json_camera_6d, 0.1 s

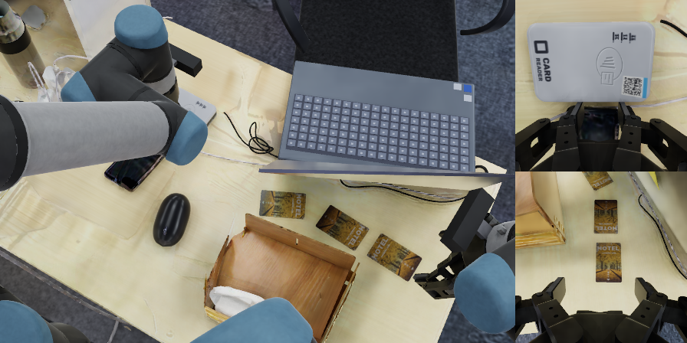R 278 136 903, -35 20 91, 58 -72 38, 80. L -177 -88 1122, 0 46 89, 85 47 -25, 40. Camera 984, 0 -47 -88
{"right": {"position": [0.278, 0.136, 0.903], "rotation": [-0.737, -0.662, -0.138, 0.577, -0.722, 0.380], "gripper": 0.080}, "left": {"position": [-0.177, -0.088, 1.122], "rotation": [0.526, -0.753, 0.394, 0.850, 0.465, -0.246], "gripper": 0.040}}

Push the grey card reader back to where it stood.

{"right": {"position": [0.278, 0.136, 0.903], "rotation": [-0.737, -0.662, -0.137, 0.577, -0.721, 0.382], "gripper": 0.080}, "left": {"position": [-0.175, -0.103, 1.130], "rotation": [0.562, -0.733, 0.383, 0.827, 0.497, -0.263], "gripper": 0.040}}
